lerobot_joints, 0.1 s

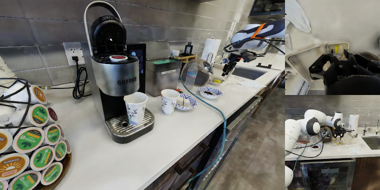R joints -25 50 -12 -60 15 119 -38, 696 -418 91, 15 -3 -99, 0 100 -3, 49. Camera 333 618 379, 72 -49 -50, -55 -84 3
{"j1.pos": -24.6, "j2.pos": 49.8, "j3.pos": -11.9, "j4.pos": -60.0, "j5.pos": 14.6, "j6.pos": 119.0, "j7.pos": -37.8, "grip.pos": 55}

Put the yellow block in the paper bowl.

{"j1.pos": -26.1, "j2.pos": 54.5, "j3.pos": -11.0, "j4.pos": -52.0, "j5.pos": 15.9, "j6.pos": 115.5, "j7.pos": -36.6, "grip.pos": 55}
